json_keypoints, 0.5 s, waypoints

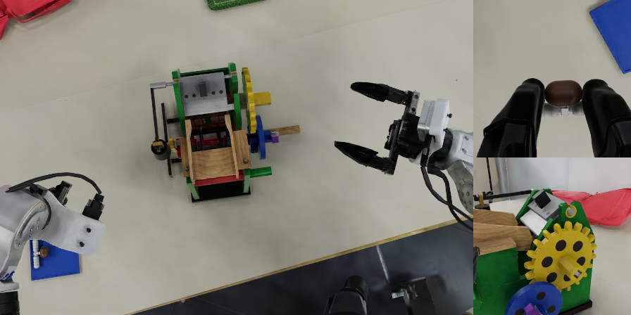R 317 -174 207, 55 83 10, 84 -55 -1, 81. L 325 254 119, 22 2 -97, -73 67 -15, 18. Camera 149 32 835, 24 -7 -97, -27 -96 0
{"right": {"points": [251.6, -273.5, 194.6, 275.1, -146.2, 207.6, 359.4, -201.5, 206.6]}, "left": {"points": [298.0, 252.5, 236.2, 310.9, 267.2, 116.3, 338.6, 241.6, 122.2]}}

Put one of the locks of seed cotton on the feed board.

{"right": {"points": [251.8, -273.4, 194.6, 274.9, -145.8, 207.9, 360.0, -201.7, 206.8]}, "left": {"points": [284.8, 190.5, 304.1, 324.6, 199.7, 189.8, 332.2, 164.8, 195.4]}}
